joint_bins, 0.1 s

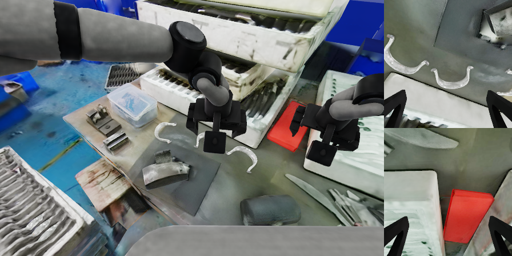R joints -69 87 -74 -130 -36 -17 -62, 392 -256 136, 22 -13 -97, 51 86 0, 89. L joints -86 39 -82 -110 -26 -30 -64, 403 1 147, 13 -3 -99, 14 99 -1, 89. Torso joints 520. Base. Camera 66 59 510, 70 0 -72, 1 -100 0

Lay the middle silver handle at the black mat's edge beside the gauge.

128 128 128 128 128 128 128 252 128 127 127 130 124 128 130 253 128 128 128 128
